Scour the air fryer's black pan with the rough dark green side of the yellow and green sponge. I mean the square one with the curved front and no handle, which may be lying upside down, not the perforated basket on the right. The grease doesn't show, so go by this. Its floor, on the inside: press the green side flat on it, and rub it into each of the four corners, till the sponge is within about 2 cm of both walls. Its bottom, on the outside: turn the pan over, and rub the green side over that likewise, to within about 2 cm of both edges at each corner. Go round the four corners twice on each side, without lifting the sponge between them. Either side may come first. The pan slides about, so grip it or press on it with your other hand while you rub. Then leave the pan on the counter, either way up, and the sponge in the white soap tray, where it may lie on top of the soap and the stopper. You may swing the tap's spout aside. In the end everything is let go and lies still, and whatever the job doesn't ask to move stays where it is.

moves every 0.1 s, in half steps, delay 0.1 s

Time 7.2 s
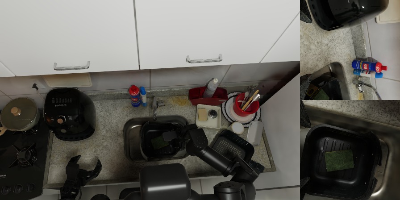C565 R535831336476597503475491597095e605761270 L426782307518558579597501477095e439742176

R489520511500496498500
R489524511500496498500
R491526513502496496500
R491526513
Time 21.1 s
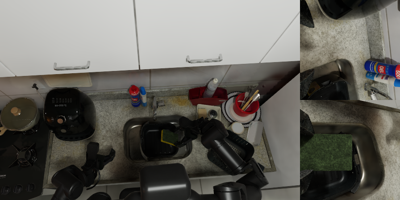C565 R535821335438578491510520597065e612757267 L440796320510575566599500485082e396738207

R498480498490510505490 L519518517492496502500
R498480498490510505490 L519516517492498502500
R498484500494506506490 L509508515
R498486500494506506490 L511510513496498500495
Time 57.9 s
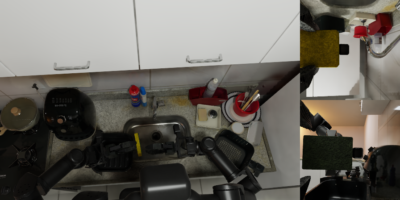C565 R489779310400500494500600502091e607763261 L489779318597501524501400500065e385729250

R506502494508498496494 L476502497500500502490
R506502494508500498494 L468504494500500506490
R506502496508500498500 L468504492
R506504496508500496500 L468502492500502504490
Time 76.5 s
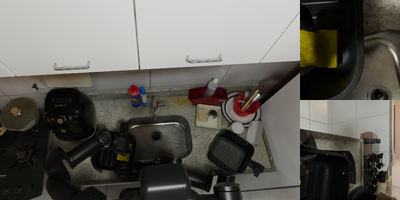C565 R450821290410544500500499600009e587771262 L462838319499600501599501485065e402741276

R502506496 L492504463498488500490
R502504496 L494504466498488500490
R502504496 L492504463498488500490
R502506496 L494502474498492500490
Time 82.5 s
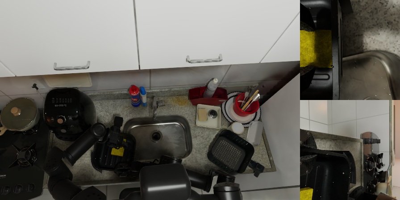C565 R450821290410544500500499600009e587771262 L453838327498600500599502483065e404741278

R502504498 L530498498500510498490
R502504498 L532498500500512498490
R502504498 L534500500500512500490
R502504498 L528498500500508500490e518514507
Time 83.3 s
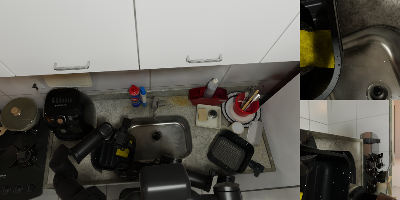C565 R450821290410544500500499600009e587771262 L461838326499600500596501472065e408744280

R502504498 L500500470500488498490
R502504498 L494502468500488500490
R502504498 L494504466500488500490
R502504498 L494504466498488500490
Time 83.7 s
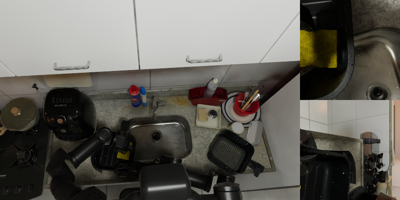C565 R450821290410544500500499600009e587771262 L462838321500600501598501481065e405745276

R502504498 L494502466498488500490
R502504498 L492502465498488500490
R502504498 L492502463500488500490
R502504498 L492504465500488502490
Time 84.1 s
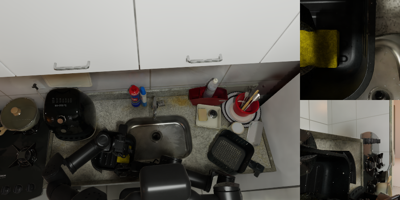C565 R450821290410544500500499600009e587771262 L461838316500600501599500490065e402745270

R502504498 L492504463498488502490
R502504498 L496502474498492500490
R502504498 L496502474498492500490
R502504498 L496502472498490500490
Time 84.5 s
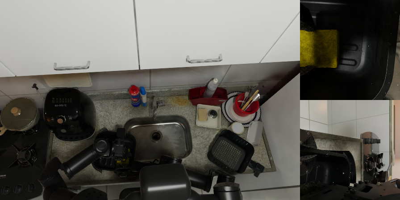C565 R450821290410544500500499600009e587771262 L460838311499600500600501497065e399745266

R502504498 L494502464498488500490
R502504498 L496502474498494500490
R502504498 L497504482498498500490
R502504498 L499502488
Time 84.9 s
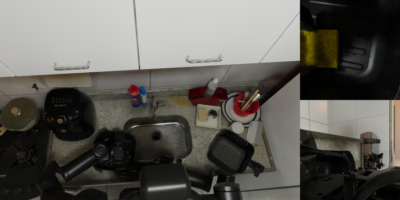C565 R450821290410544500500499600009e587771262 L460838306499600500600501503065e397744262

R502504498 L487502491500504500490
R502504498 L474502494500508500490e486478503
R502504498 L464504496498512502490e486476503
R502504500 L458502499498512504490
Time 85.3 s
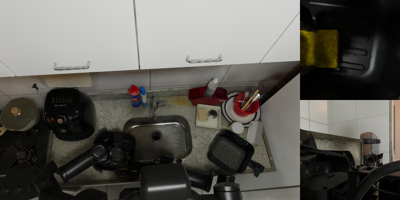C565 R450821290410544500500499600009e587771262 L458838306501600500600499500065e395742262

R502504500 L456504503500512504490
R502504500 L462504504500508504490
R502504500 L462502504500508504490
R502504500 L458502503500510502490
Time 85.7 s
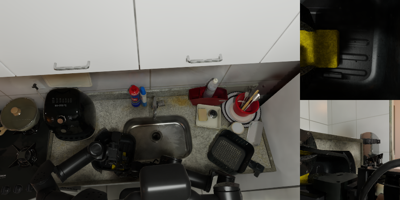C565 R450821290410544500500499600009e587771262 L453838306501600500600499492065e394739262

R502504500 L454502505500510504490
R502504500 L454502505502510504490
R502504500 L456502505502510504490
R502504500 L452500505500510504490
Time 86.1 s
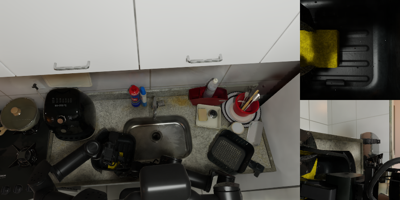C565 R450821290410544500500499600009e587771262 L448838306502600500599499484065e392737262

R502504500 L456500505500510504490
R502504500 L453500507500510504490
R502504500 L456502505500510504490
R502504500 L452500505502510506490
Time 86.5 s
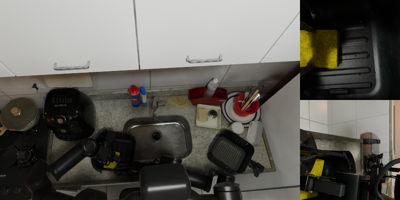C565 R450821290410544500500499600009e587771262 L442838307502600500597498476065e391735262

R502504500 L460500502500508504490
R502504500 L472500498
R502504500 L478500499500502504490
R502504500 L483502511500496504490
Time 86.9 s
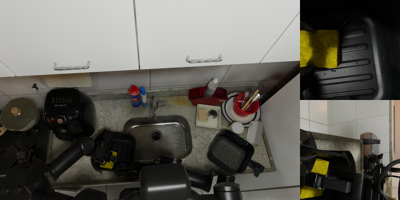C565 R450821290410544500500500600009e587771262 L438838308501600500596499472065e390733262

R502504502 L489502521500492502490
R502504502 L492502532502488502490
R502504500 L494498540502486502490
R502504500 L495496542502486502490
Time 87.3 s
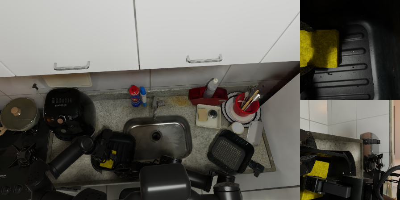C565 R450821290410544500500499600009e587771262 L437839310501600499597499477065e391734263

R502504500 L495494544504486502490e513516511
R502504500 L498494538504486502490e511516509
R502504500 L498498532502488500490
R502504500 L498500528500490500490
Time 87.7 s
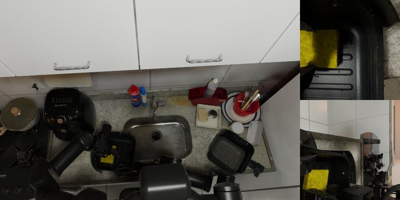C565 R450821290410544500500499600009e587771262 L437838317500600499599500486065e394737266

R502504500 L498498530502490502490
R502504500 L498496528502490502490
R502504500 L498498526502492500490
R502504500 L498498526502494500490
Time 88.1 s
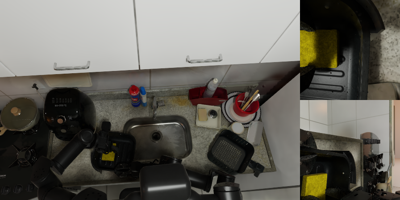C565 R450821290410544500500499600009e587771262 L438838320500600499600500492065e395738268

R502504500 L497496524502494500490
R502504500 L497496520502494502490
R502504500 L497496518502494502490
R502504500 L497498518502494500490
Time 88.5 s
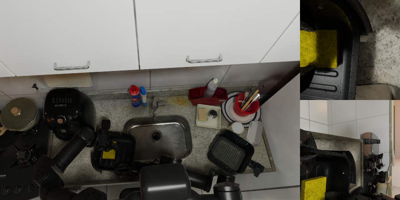C565 R450821290410544500500499600009e587771262 L438838323500600499600500496065e396739269

R502504500 L497498518502494500490
R502504500 L497498520502494500490
R502504500 L495498520502494502490
R502504500 L495496520502494502490
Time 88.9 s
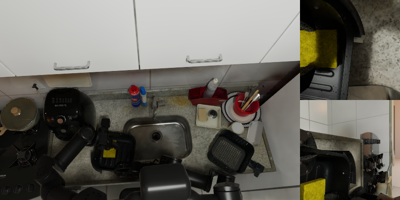C565 R450821290410544500500499600009e587771262 L439839325500600499600500499065e397739270

R502504500 L495496520502494502490
R502504500 L495496520502494500490
R502504500 L495498518
R502504500 L495498516
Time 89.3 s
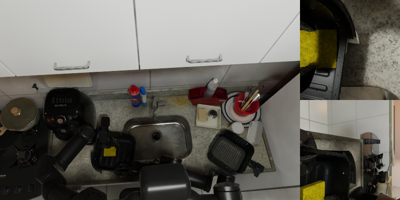C565 R450821290410544500500499600009e587771262 L439839327500600498600500502065e398740271

R502504500 L495496516504496502490
R502504500 L495496516
R502504500 L495496512
R502504500 L493496512
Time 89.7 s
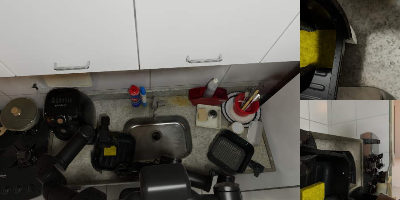C565 R450821290410544500500499600009e587771262 L439839328500600499600500503065e399740272

R502504500 L493496512
R502504500 L495496512
R502504500 L500500500500500500490
R502504500
R502504500
R502504500
R502504500
R502504500
R502504500
R502504500
R502504500
R502504500
R502504500
R502504500
R502504500 L496500504
R502504500 L492500507
R502504500 L504500506500504500490
R502504500 L516498503502508502490
R502504500 L526498502502510500490
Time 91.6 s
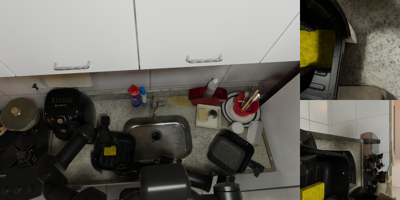C565 R450821290410544500500499600009e587771262 L440839328500600499600500501065e399740272

R502504500 L536496498500512498490
R502504500 L538498496500512498490
R502504500 L536498496500512498490
R502504500 L534498496500512498490
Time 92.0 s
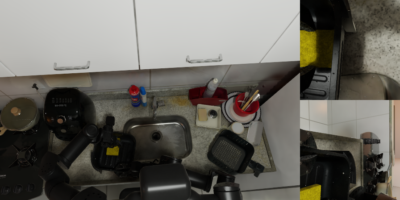C565 R450821290410544500500499600009e587771262 L445838328499600499600501494065e401741274

R502504500 L532498496500512500490
R502504500 L534498494500512500490
R502504500 L536500494500512498490
R502504500 L534500494500512498490
